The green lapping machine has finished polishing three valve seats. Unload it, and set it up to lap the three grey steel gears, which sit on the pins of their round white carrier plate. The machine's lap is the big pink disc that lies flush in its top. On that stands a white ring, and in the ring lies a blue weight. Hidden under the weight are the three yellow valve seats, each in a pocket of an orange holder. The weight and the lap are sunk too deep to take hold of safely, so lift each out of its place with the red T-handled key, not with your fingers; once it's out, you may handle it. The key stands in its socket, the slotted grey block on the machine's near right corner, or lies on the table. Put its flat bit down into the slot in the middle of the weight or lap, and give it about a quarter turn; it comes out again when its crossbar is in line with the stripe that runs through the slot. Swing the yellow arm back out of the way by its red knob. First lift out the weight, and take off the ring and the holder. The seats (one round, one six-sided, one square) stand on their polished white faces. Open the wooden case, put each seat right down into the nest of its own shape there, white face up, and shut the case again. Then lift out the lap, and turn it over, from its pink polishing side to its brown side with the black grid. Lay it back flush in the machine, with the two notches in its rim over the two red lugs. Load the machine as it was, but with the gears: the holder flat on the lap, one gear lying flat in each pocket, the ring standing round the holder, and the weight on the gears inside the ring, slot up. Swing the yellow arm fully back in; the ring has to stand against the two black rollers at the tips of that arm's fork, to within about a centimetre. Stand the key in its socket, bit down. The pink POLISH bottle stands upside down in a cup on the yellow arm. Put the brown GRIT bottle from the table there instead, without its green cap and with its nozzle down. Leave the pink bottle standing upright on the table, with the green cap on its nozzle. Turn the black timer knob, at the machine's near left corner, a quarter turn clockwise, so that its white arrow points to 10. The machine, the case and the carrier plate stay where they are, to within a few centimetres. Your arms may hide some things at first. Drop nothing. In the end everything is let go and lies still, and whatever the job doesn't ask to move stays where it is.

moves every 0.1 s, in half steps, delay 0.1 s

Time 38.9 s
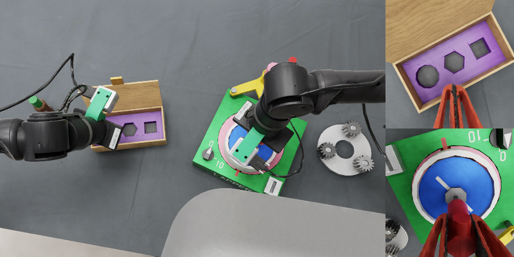C572 R536660295500600502435498576022 L455668304518590539592499460000

R496500499502588500490
R496500499500582500490
R496500501500556498490
R496500501500534498490
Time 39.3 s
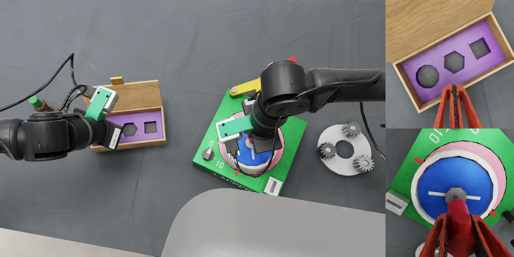C572 R536659295501600503490498599022 L455668304518590539592499460000

R495498497500516500490
R497494496
R497490496
R496486499
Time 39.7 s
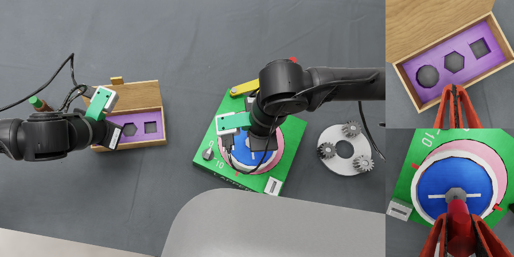C572 R536659295501600502495498600022 L455668304518590539592499460000

R494476499
R494466501
R496466503
R496468501
